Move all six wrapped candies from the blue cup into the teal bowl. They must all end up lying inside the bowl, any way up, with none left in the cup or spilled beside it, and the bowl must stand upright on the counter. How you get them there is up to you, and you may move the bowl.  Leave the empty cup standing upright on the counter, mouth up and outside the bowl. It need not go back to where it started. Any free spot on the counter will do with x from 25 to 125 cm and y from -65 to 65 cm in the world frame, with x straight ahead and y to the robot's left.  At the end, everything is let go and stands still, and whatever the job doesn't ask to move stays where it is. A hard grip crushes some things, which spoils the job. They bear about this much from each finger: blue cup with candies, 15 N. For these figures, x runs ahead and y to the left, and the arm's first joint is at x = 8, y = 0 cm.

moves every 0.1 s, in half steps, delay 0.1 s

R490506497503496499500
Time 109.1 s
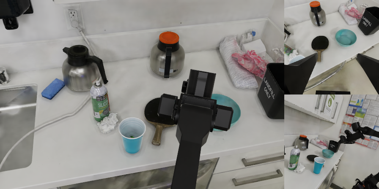C545 R540649385520566572596501473087

R480512495505492498500
R455530487510484498500
R435542482514478498500
R418566476519472498500
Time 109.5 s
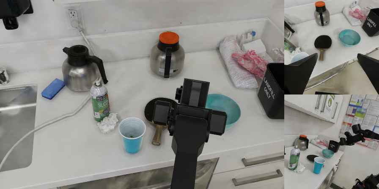C545 R534653383514563577598501481087

R411580472521468497500
R410594474521468499500
R412596475520470501500
R421604484517474502500
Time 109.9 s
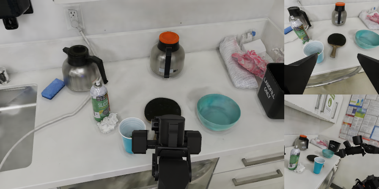C545 R516670378497551586600500503087

R427608489517476502500
R446602500513482502500
R462592510508488502500
R482562514506496501500
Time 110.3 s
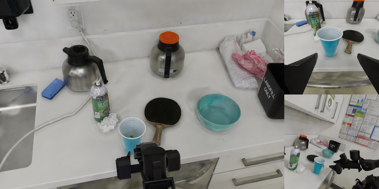C545 R503691376483543589598500519087

R490540511
R498516508
R501506503
hold
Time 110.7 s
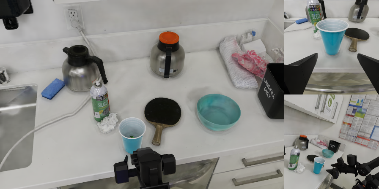C545 R501698378482541589598500520087

hold
hold
R496504509502500501500
R491506518504500502500
R484514537508500502500
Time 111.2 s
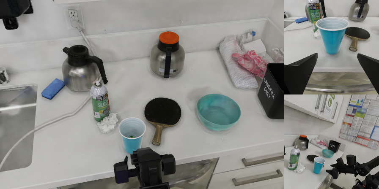C545 R501699379482541589598500520087

R478522554513500502500
R476524566510500503500
R476522571508500502500
R484516561
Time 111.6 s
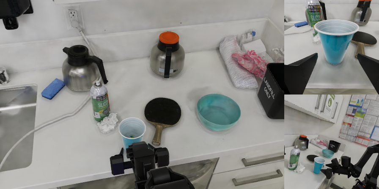C545 R497702388481534592598500520087

R488514548
R492508534
R495504524
R498500513502500501491
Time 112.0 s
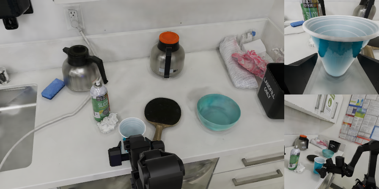C545 R495706399481534592598500520087

R500500504502500501491
R499500502502500501493
hold
hold
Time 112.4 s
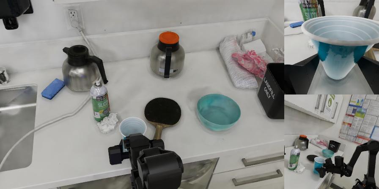C545 R495706400482533593598500520075

hold
hold
hold
R500486500
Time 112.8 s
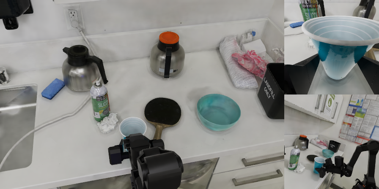C545 R495706400482533593598500520074

R500470500
R508434506
R514406512498502499500
R544394533494508504500
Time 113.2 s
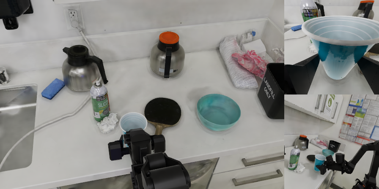C545 R495697401482533592598500519074

R569398550490514506500
R595426569488520516500
R606452579486524524500
R612476581487530536500
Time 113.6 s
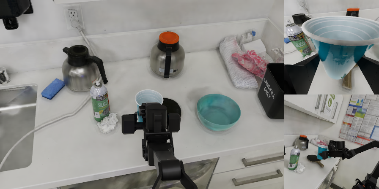C545 R510681412489539591599508508074

R609486578487534545500
R601496572488538552500
R594500568490540557500
R584506561492542561500
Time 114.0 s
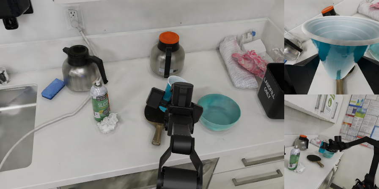C545 R531679427499546589590539481074

R577506557495542564500
R564508547496540558500
R554506540499536553500
R536504527499524535500
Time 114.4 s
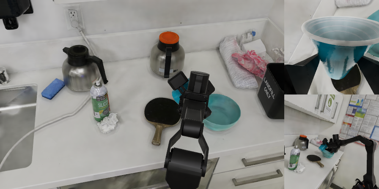C545 R545682437506551586557569455074

R523500518500516522500
R510500507500506509500
R503500504
hold
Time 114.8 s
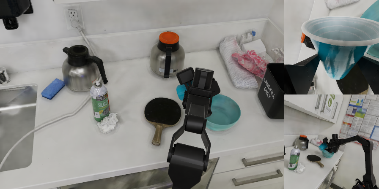C545 R549682440507553585543575450074

hold
hold
hold
hold
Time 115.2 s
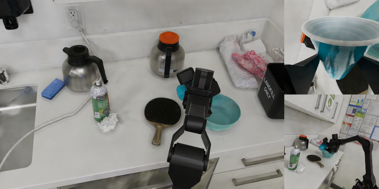C545 R549683440507553585543575450074

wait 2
R501500503502504505500
R502502505501506512500
R505508512501514525500
R510510516503520535500
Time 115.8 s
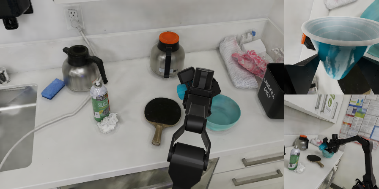C545 R550683441507552585537577449074

R513512520505526545500
R516512521505528549500
R521510521504528551500
R522508519506528552500
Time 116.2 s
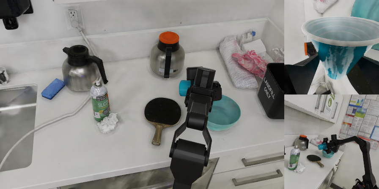C545 R552685445508552585503585447074

R526504515504528551500
R526502515505528549500
R530500512505528549500
R533500510506530552500
